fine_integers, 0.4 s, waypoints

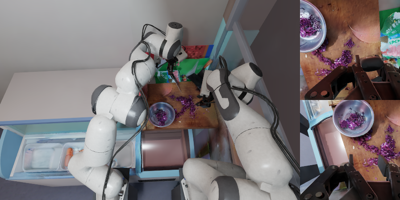R 376 -246 314, 13 42 -90, 96 -29 0, 48. L 626 -107 260, 0 0 -100, 100 -9 0, 30. Camera -102 -1 1136, 51 2 -86, 0 -100 -2
37614,-24555,31369,-22684,-16850,-5288,4773,62620,-10733,26020,23215,21150,61,3015

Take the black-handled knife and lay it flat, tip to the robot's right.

37201,-24820,31643,-22801,-16904,-5073,4783,62681,-11058,25894,23151,21223,70,5
